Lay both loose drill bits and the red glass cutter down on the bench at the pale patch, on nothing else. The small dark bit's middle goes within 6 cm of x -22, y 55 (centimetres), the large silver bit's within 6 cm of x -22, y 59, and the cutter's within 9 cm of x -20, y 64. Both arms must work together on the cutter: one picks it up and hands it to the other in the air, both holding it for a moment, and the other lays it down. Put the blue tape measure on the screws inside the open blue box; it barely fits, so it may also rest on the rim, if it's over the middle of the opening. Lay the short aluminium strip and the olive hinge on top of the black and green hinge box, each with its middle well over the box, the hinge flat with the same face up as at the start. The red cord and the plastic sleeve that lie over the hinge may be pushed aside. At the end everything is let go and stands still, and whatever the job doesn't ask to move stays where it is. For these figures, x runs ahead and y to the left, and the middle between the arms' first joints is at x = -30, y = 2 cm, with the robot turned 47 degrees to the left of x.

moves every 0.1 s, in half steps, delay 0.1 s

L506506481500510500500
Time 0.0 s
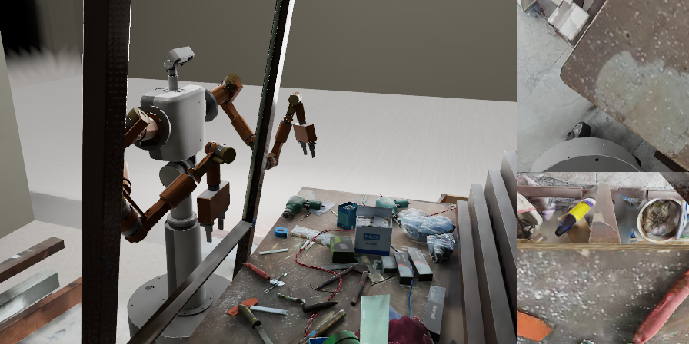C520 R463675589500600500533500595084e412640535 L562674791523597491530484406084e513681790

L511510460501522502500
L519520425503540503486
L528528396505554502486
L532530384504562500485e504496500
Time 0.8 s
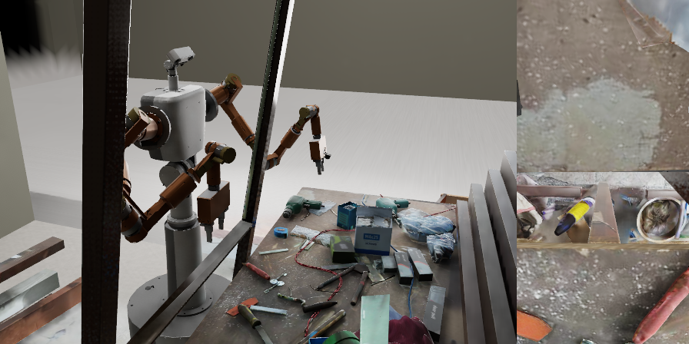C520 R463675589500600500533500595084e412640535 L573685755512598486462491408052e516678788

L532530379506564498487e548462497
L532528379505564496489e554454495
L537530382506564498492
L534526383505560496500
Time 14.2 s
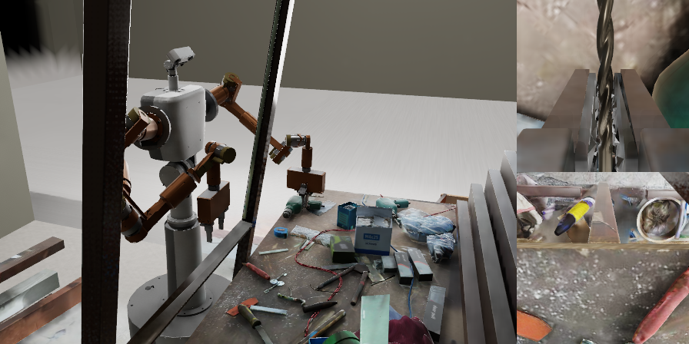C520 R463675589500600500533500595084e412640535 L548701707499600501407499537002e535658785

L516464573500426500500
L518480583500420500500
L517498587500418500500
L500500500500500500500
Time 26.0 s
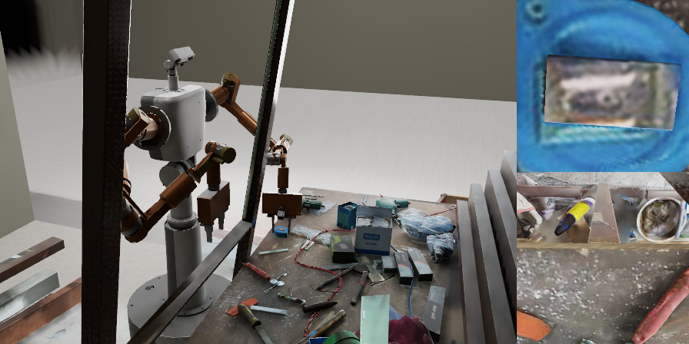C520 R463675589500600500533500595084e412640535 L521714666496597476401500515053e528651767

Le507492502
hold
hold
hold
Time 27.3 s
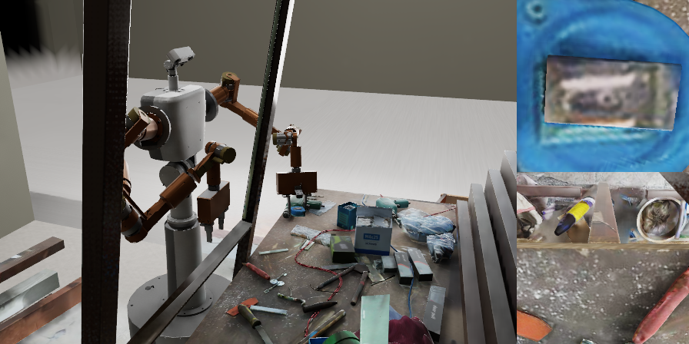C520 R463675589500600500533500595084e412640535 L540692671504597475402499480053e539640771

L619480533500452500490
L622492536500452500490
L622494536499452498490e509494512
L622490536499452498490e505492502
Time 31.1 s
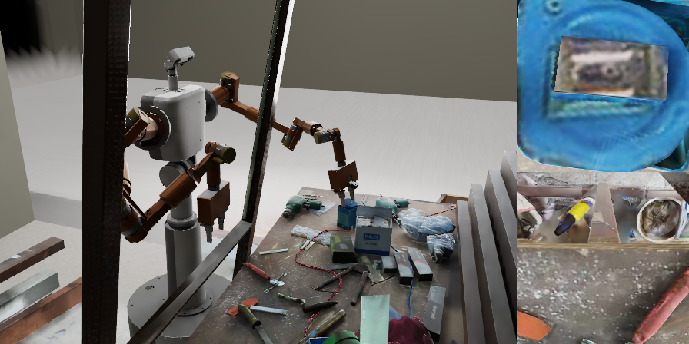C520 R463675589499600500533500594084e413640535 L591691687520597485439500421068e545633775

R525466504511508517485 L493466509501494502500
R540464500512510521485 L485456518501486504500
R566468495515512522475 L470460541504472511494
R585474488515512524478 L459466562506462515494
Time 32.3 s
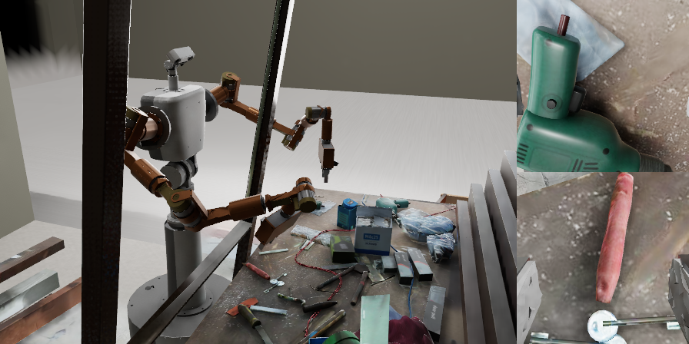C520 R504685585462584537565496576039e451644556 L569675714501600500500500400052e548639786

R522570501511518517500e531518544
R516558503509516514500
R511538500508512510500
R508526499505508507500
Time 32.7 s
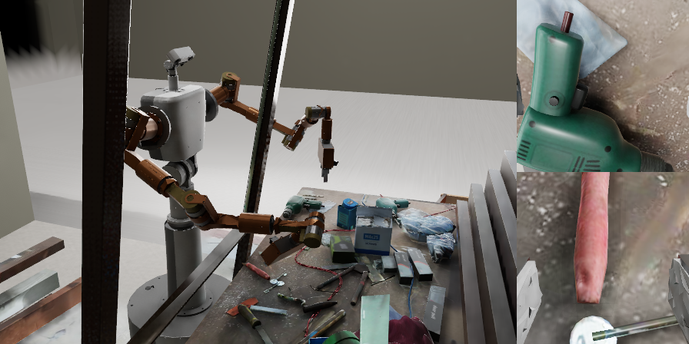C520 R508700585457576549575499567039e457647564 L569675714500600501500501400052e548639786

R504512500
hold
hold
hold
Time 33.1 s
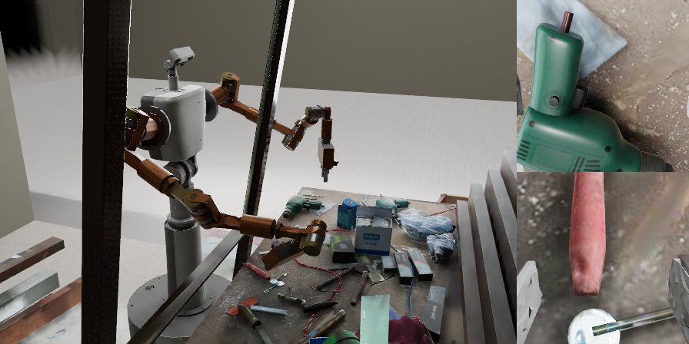C520 R509702585457575551577500564039e458647566 L569675714500600501500501400052e548639786

R494508502497500499500
R489516504497498497500
R483528511494498496500
R476538515492498495500
R476538515493498494500
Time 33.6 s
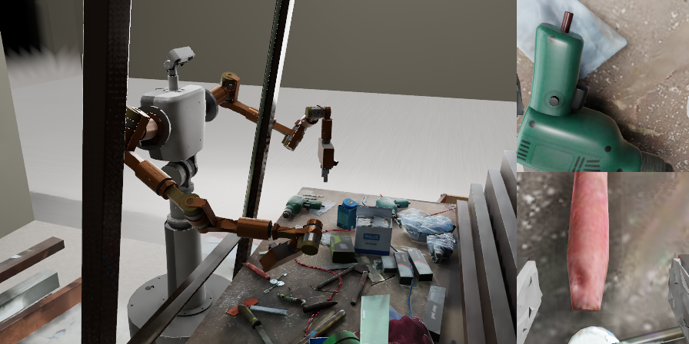C520 R507706587458578547575500566039e454650565 L569675714500600501500501400052e548639786

R476534515496500495500
R484522510
R491512505
R497506503
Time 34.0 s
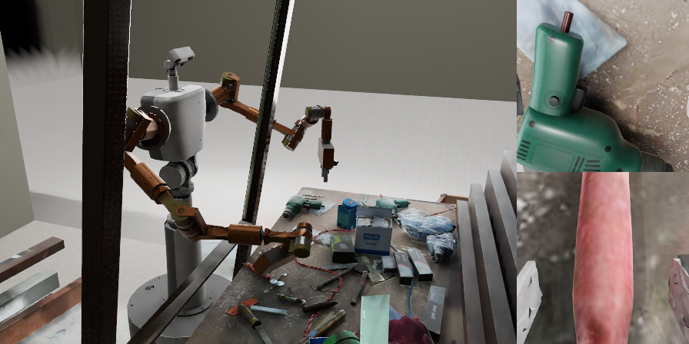C520 R502713590460580545575500566039e448656563 L569675714500600501500501400052e548639786

Re498508507
hold
hold
hold
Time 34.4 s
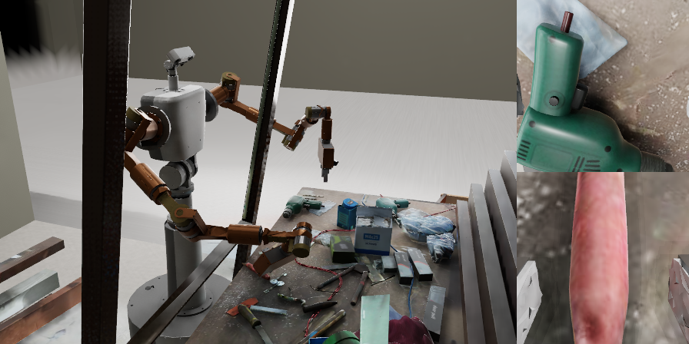C520 R503712589461580545576499565039e448656564 L569675714500600501500501400052e548639786

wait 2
R500502500
R500504500
hold
R500504500
R500506500
R500506500
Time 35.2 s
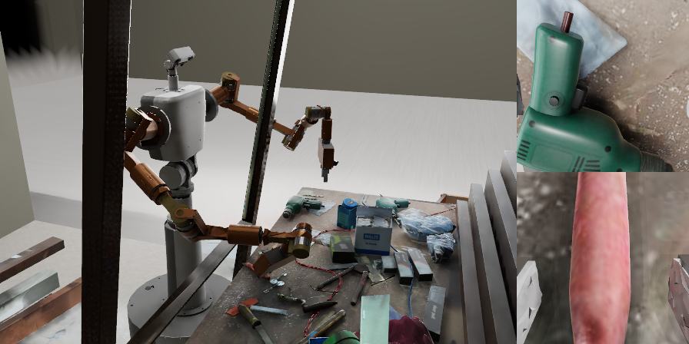C520 R503713589461580546575499566039e448657564 L569675714500600501500501400052e548639786

R500504500
R500504500
R500506500
R500506500
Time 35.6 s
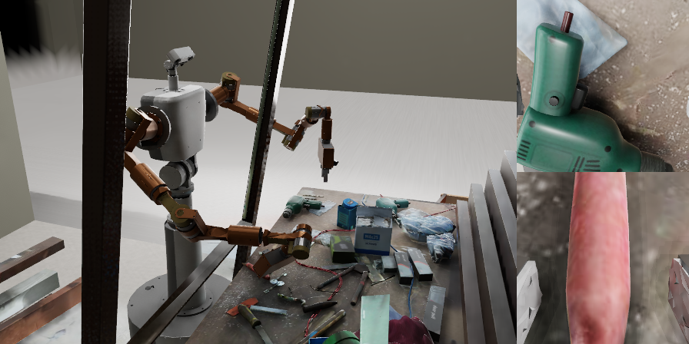C520 R503714590461580546576499566039e448657564 L569675714500600501500501400052e548639786

R500506500
R500504500
R500504500
R500500500
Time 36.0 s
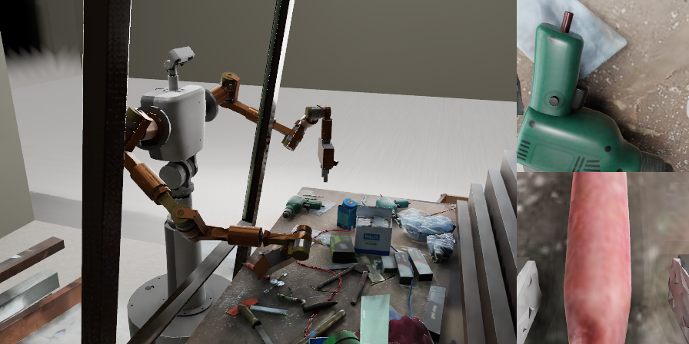C520 R503714589461580546576499565039e448657564 L569675714500600501500501400052e548639786

R500500500
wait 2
R500502500500500500469
R500502500500500500469
R499498498500500500487
R496504500501500502489
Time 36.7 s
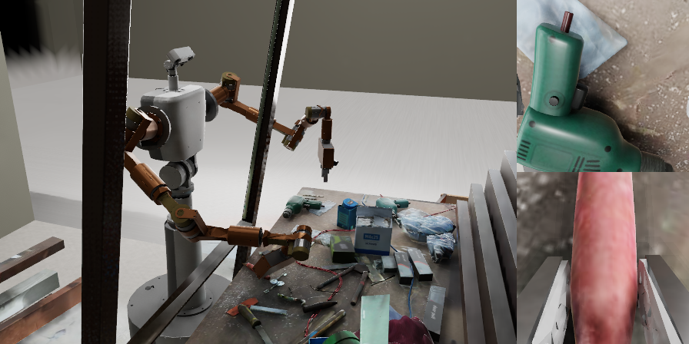C520 R503714589461580546576500565019e448657564 L569675714500600501500501400052e548639786

R497502499500500500489
R500500500500500500489
hold
R503496497
R504492494
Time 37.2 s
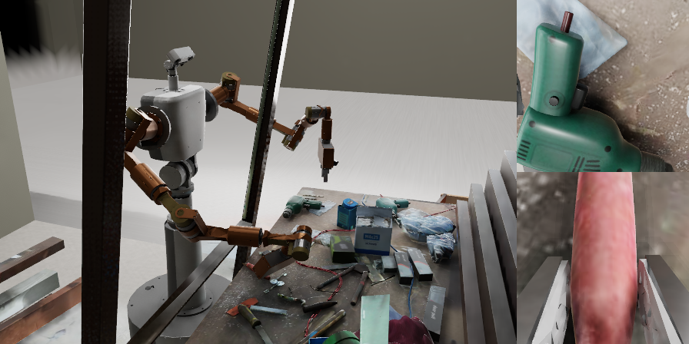C520 R503714589461580546576500565019e448657564 L569675714500600501500501400052e548639786

R510478481501510502490
R518466468503520503490
R517444453505534507490
R514426446505544509490
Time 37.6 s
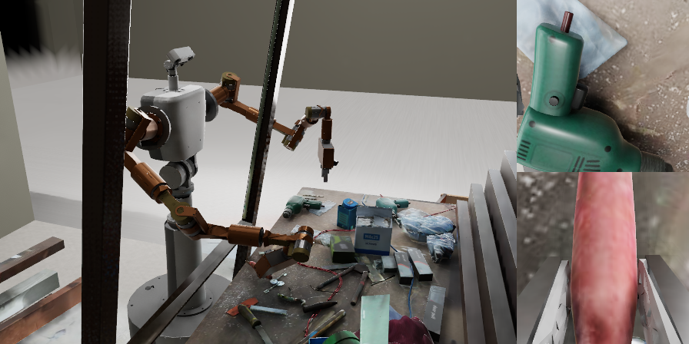C520 R505709584464578550582501557019e448654562 L569675714500600501500501400052e548639786

R503406444505550509490
R491394446503550509490
R474388458500544506490
R464384471498540505490
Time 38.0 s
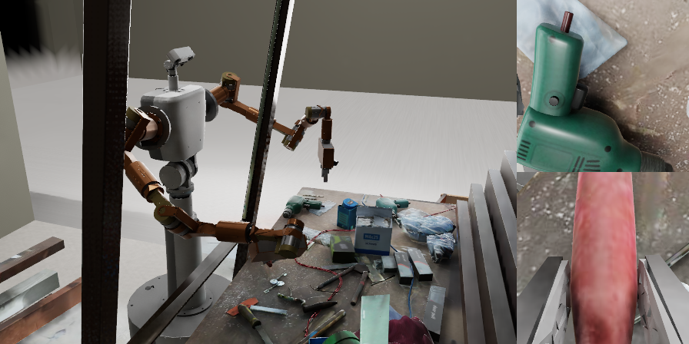C520 R505689574480575563597506524019e441649553 L569675714500600501500501400052e548639786

R448390485494532507490
R439394497491528505490e448500474
R428404514487524505490e451506482
R420412527485520506490
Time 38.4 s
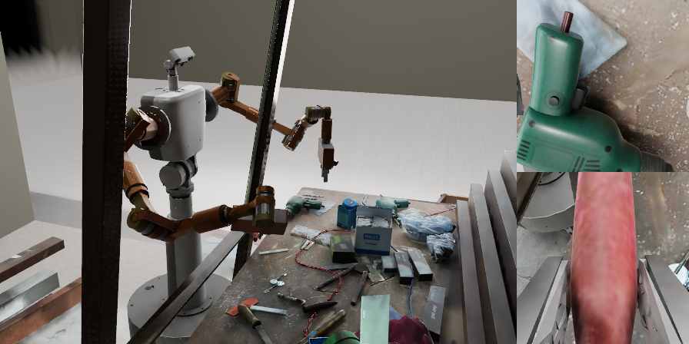C520 R494665572492578563599511499019e429648546 L569675714500600501500501400052e548639786

R415428546483514506490
R415442559483510506490
R419454575481510505490
R423464586480510503490
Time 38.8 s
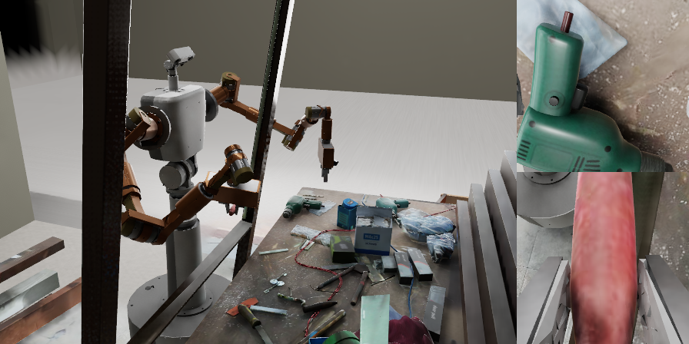C520 R476650582495585553598515485019e424649544 L569675714500600501500501400052e548639786

R435474601482510502490e518494504
R447480609484510502490e536486506
R464488616485512501490
R480496620488516502490
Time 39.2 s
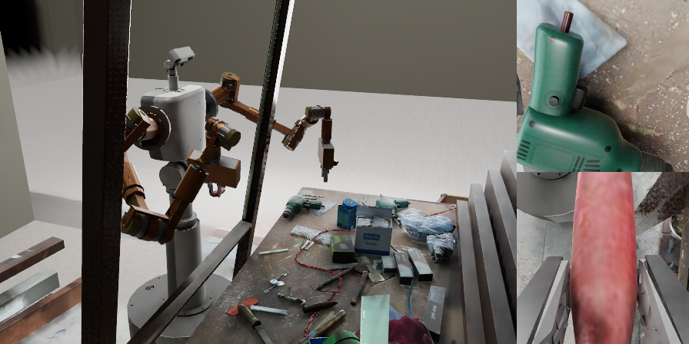C520 R462645604497591542595516474019e430648547 L569675714500600501500501400052e548639786

R498506622489518504490
R511512622489518504490
R528524616491520503490
R543528612492522503490
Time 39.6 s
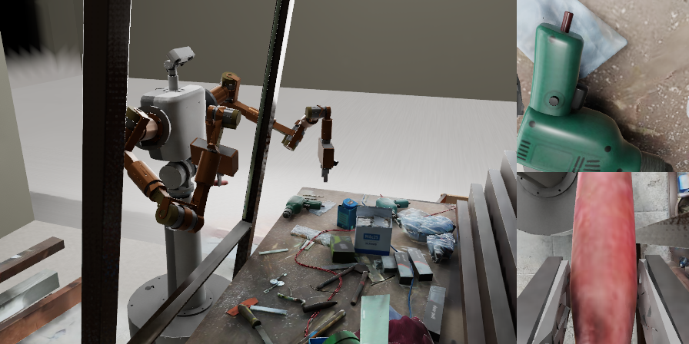C520 R463646630499594535589516458019e449646558 L569675714500600501500501400052e548639786

R558536606495526498490e575526605
R569538600495528493490e559536608
R571542589498532490490
R576542579499532485490
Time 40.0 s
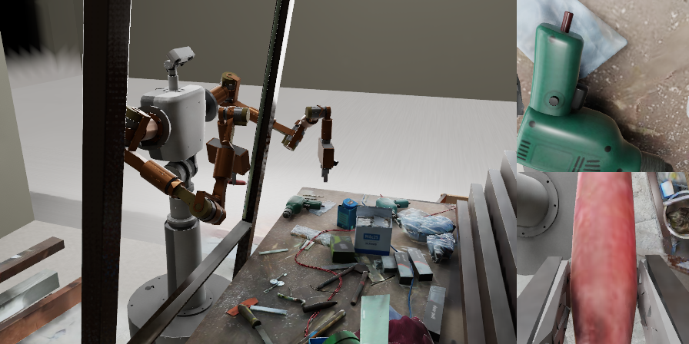C520 R476654652508595530579512440019e463651578 L569675714500600501500501400052e548639786

R576544562501532485490e506542562
R575544553503532486490e493554562
R573544541504532488490 L494500489
R571544538503530486490 L486500480500498500500
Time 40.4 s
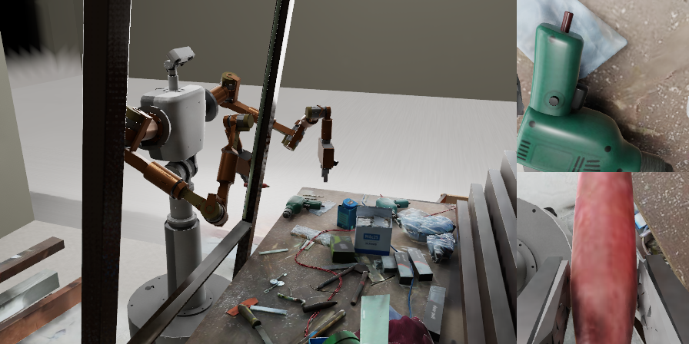C520 R492663665526593527563505423019e465659590 L569675714500600501501501400052e547639785

R569546532503530486490e479544535 L473500461499496498500
R571546529505530485490e475550543 L464496443499494498500
R573546524503530486490 L459496434501492497500
R573548524503530486490 L452496428500492496500
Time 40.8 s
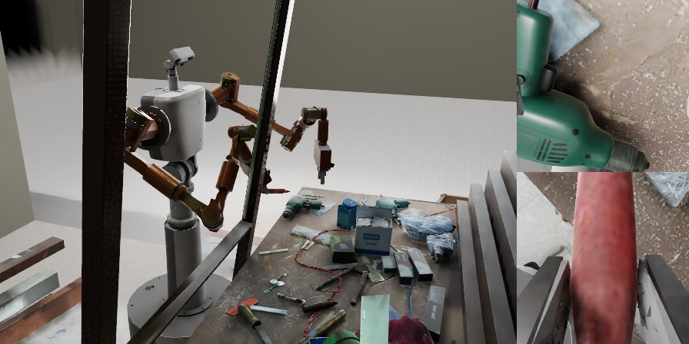C520 R508673671542588522544502410019e461666596 L563675706501600501505501400052e545638779

R573546524503528484490 L451496426499494496500
R570548523503528484490e477540549 L451494426499492498500
R563542520501526487490e476538551 L455494431501492497500
R553536517503522490490 L458496439501494497500
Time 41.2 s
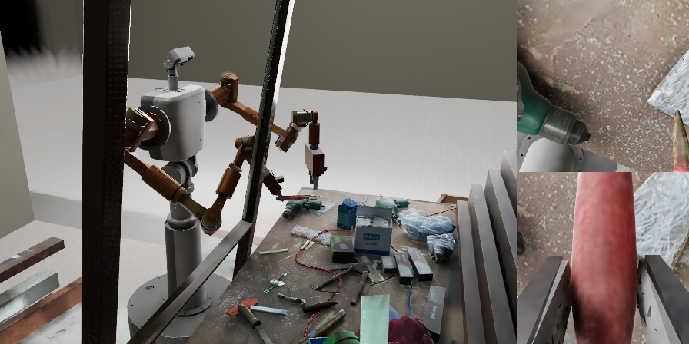C520 R523683676556582513524499403019e458672603 L554674690503600501511500401052e538635766

R536524512502516493490 L468498454
R524516506500510496490 L480496469499498498500
R512508504 L491498486e502484495
R503502503e493508511 L497500497e508488504
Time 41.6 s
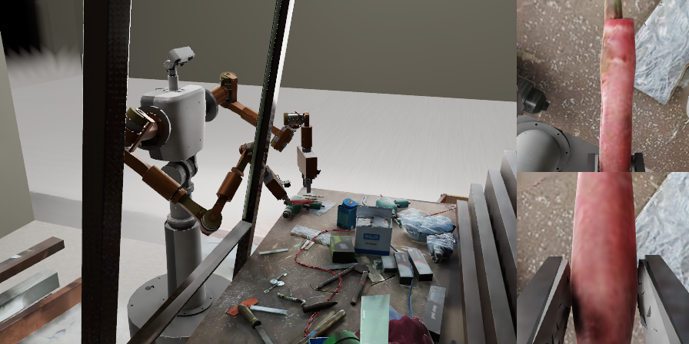C520 R531687678560579508514500401019e456675608 L547674681504600501513500401052e533632758

R500500500e495506508
hold
hold
hold
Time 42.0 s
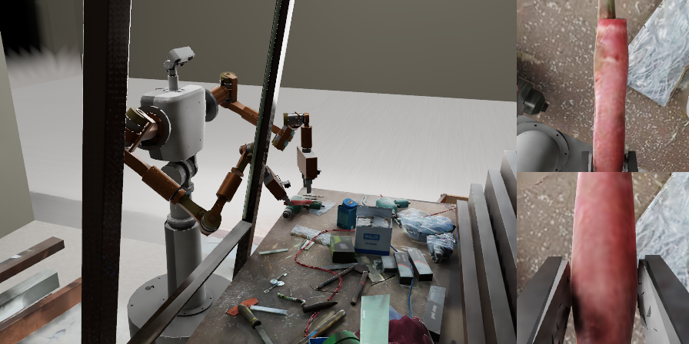C520 R530688679560579508514500401019e455676609 L547674681505600501514501401052e534631758

L499510496500500504495
L496522495499502509495
L494542496500504511495
L492558495499504513500
L492556496500502511500e502512510
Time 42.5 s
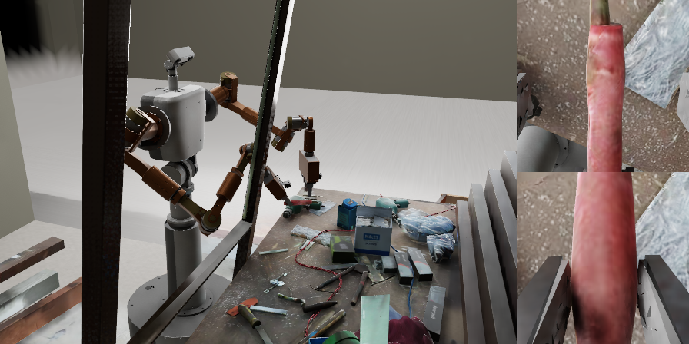C520 R530688679560579508514500401019e455676609 L548680680499600500513500401045e534632759

L495550498500500506500e503506509
L500532500
L500518500
L500508500500500500463
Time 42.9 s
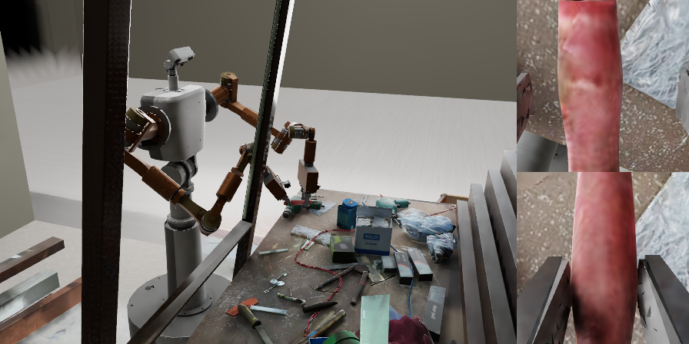C520 R530688679560579508514500401019e455676609 L545688679494600500512500401045e533635759

L500502500500500500463
L501500502500502500483
L500500500500502500490
L500500500500500500490
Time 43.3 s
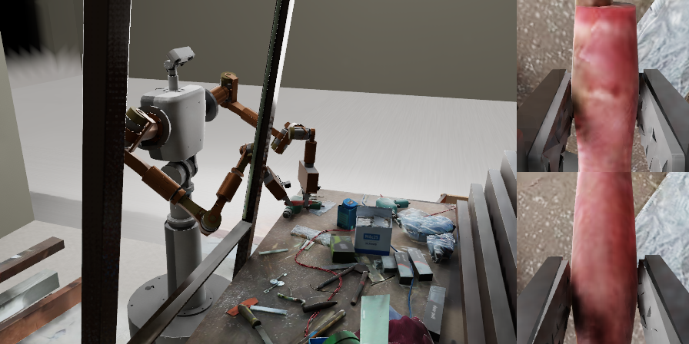C520 R531688678560579508513499401019e455676609 L545689679494600500512500401018e533635760

L500500500500500500490
hold
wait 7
R500500500500500500534
R500500500500500500534
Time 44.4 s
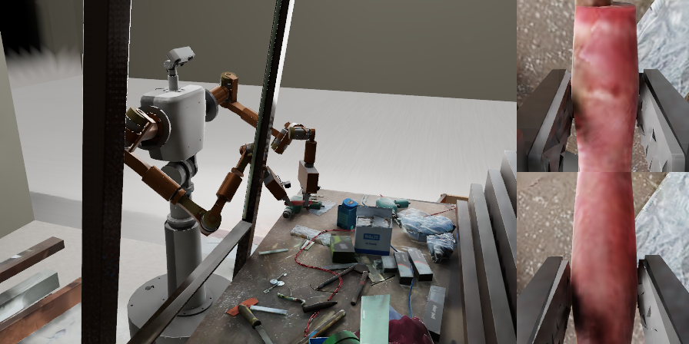C520 R531688678560579508513499401026e455676609 L545689679494600500512500401018e533635760

R494492500500500500518
R489484498
R483474494504504499500 Le514484508
R475464490506506498500e491510510 Le515482507
